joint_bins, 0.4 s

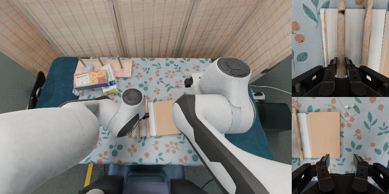R joints -16 -13 25 -144 7 132 -47, 436 -181 205, -1 0 -100, 9 -100 0, 51. L joints -4 15 -18 -144 13 157 -83, 427 66 41, 1 1 -100, 8 -100 -1, 16. Camera 254 3 766, 40 3 -92, 5 -100 -1

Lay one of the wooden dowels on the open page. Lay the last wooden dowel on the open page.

128 127 128 128 128 128 127 153 128 128 128 128 128 128 128 1
